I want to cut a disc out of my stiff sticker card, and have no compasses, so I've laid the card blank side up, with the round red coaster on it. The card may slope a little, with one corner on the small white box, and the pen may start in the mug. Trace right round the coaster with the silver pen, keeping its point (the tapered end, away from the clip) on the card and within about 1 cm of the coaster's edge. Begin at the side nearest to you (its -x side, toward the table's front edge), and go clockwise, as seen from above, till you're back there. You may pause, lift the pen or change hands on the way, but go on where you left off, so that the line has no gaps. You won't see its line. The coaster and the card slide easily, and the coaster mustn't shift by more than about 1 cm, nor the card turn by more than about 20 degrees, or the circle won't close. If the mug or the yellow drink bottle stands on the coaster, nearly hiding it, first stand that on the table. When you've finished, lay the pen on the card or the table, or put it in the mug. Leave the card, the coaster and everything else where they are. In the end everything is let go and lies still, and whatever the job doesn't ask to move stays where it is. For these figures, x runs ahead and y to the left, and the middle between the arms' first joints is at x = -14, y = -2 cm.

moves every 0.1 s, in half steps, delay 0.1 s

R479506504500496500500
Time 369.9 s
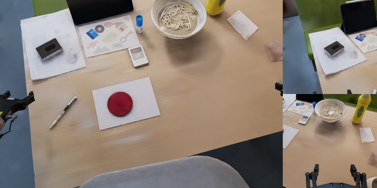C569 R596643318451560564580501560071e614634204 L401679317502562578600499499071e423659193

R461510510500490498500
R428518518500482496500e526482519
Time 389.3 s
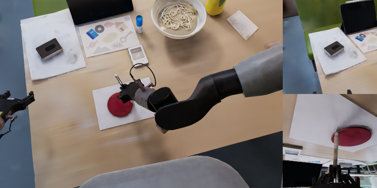C569 R484685324452574547430500429009e586603310 L401679317502562578600499499071e423659193

R493502469502500502500
R487500470504500504500
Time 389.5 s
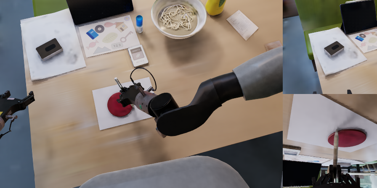C569 R484685322452574548430500429009e586604310 L401679317502562578600499499071e423659193

R485502470
R483502472502500502500
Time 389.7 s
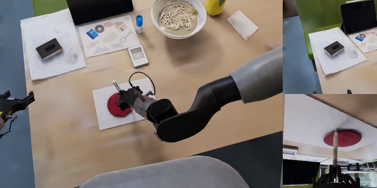C569 R483685320451572549430500429009e584605310 L401679317502562578600499499071e423659193

R479500475504500504500
R477500475
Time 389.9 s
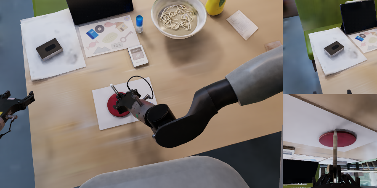C569 R481685317450571550429500429009e582607311 L401679317502562578600499499071e423659193

R474502479504498502500
R472500485
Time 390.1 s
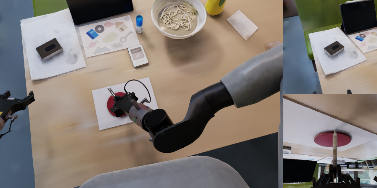C569 R479685315449570550430500429009e580608311 L401679317502562578600499499071e423659193

R475500491504500504500
R475498493
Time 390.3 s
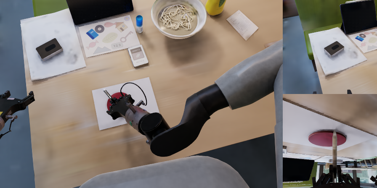C569 R476685314448569551430500428009e577609311 L401679317502562578600499499071e423659193

R478500496502502502500
R480498500504502504500
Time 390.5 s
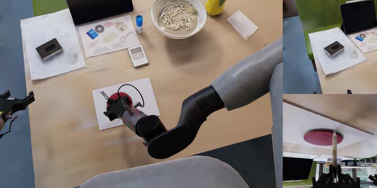C569 R474685313448568551430500428009e574610311 L401679317502562578600499499071e423659193

R490498501
hold
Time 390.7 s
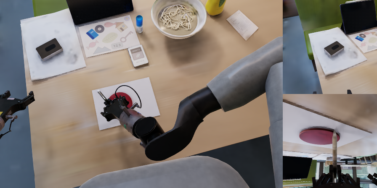C569 R472685313447567552430500429009e573611311 L401679317502562578600499499071e423659193

hold
hold
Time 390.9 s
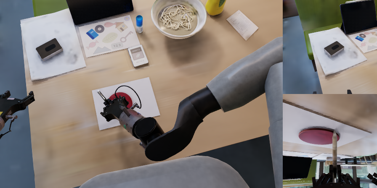C569 R472685313447566552430500429009e573611311 L401679317502562578600499499071e423659193

R502482500500500498500
R502462498498498496500
R504466478490488483500
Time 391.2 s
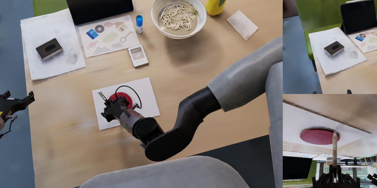C569 R472684312448568551430500429009e573610312 L401679317502562578600499499071e423659193

R512484461483480470500
R511496455481476468500
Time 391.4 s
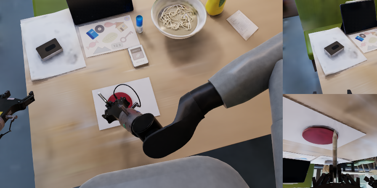C569 R474683308452576545434503425009e573606312 L401679317502562578600499499071e423659193

R511508453482476466500
R513514455482476464500
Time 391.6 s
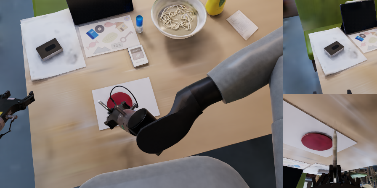C569 R477684303460585534442505419009e571603313 L401679317502562578600499499071e423659193

R511516455480476464500
R511516455480476466500
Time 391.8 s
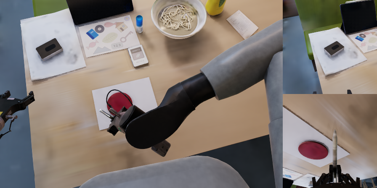C569 R479686297470593523450506414009e566600313 L401679317502562578600499499071e423659193

R511516455480476466507
R513520453480476464500e428478494
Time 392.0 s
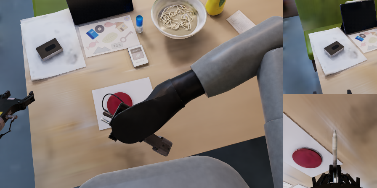C569 R481689291482597513459505409009e560598313 L401679317502562578600499499071e423659193

R513524455482476464500e423486489
R510540469487482472500
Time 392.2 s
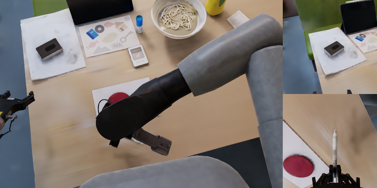C569 R483691286495600504468502405009e553597313 L401679317502562578600499499071e423659193

R504554478490488481500
R506548485493496489500
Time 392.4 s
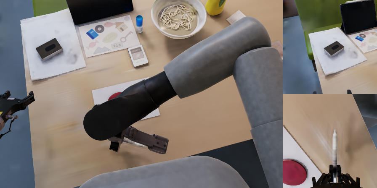C569 R484696283504600500474501404009e547598311 L401679317502562578600499499071e423659193

R501534494
R500518498
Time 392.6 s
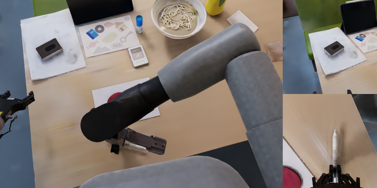C569 R484700282507600498475500403009e545601311 L401679317502562578600499499071e423659193

R500506496
hold
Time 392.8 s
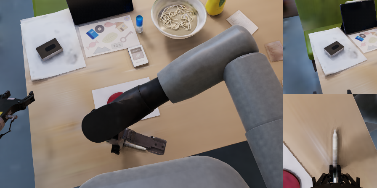C569 R484702282507600498475500403009e545602311 L401679317502562578600499499071e423659193

hold
hold
R498500500500500500514
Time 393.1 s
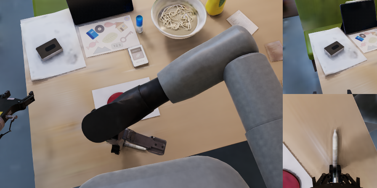C569 R484702282507600498474500403009e545602311 L401679317502562578600499499071e423659193

R498500500500500500512
R500500500500500500508
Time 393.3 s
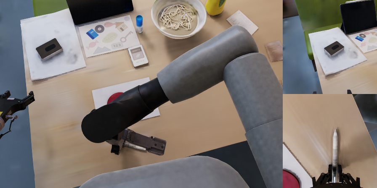C569 R484702282507600498475500403016e545602311 L401679317502562578600499499071e423659193

hold
hold
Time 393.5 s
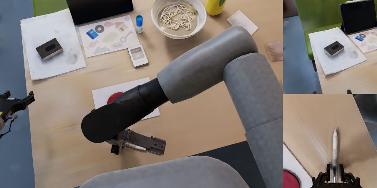C569 R484702282507600498475500403020e545602311 L401679317502562578600499499071e423659193

hold
R500476500500500500507
R500454500500500500507
R495418508504498502519
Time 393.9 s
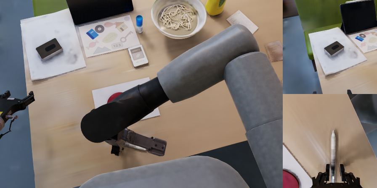C569 R485698281507600497474499403026e545599311 L401679317502562578600499499071e423659193

R493394509504498502516
R491408511504498502517
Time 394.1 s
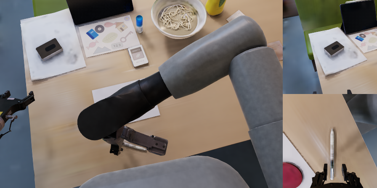C569 R485687281507600497474499403040e546592311 L401679317502562578600499499071e423659193

R495434511504500502509
R497466508502500500505
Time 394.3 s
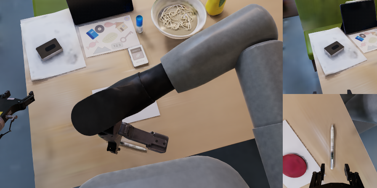C569 R484681281507600497474499403048e546587311 L401679317502562578600499499071e423659193

R497488506
R500498504
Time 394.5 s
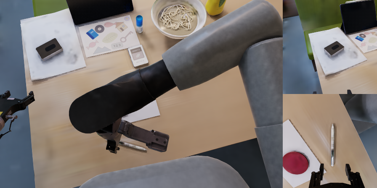C569 R484679282507600498474499403049e547585311 L401679317502562578600499499071e423659193

hold
hold
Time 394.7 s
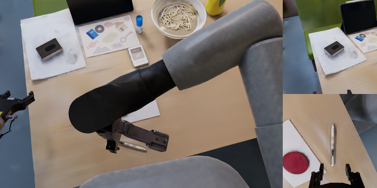C569 R484679282507600498474499403049e547585311 L401679317502562578600499499071e423659193

hold
hold
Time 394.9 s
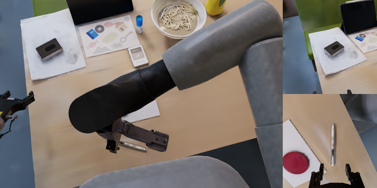C569 R484679282507600498474500403049e547585311 L401679317502562578600499499071e423659193

hold
hold
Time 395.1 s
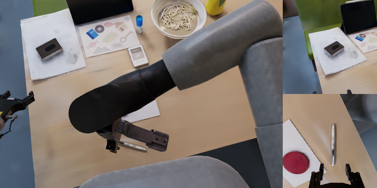C569 R484679282507600498475500403049e547585311 L401679317502562578600499499071e423659193

hold
hold
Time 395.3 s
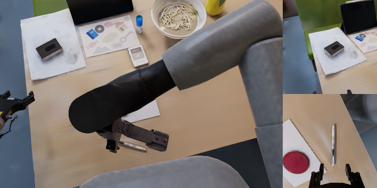C569 R484679282507600498475500403049e547585310 L401679317502562578600499499071e423659193

hold
hold
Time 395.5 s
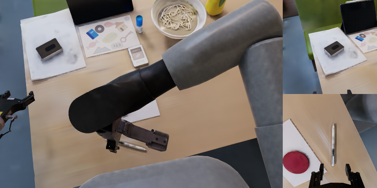C569 R484679282507600498475500403049e547585311 L401679317502562578600499499071e423659193

hold
hold
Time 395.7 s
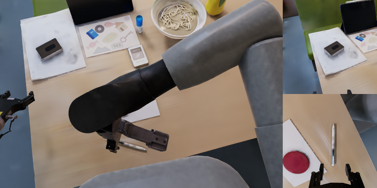C569 R484679282507600498475500403049e547585311 L401679317502562578600499499071e423659193

done
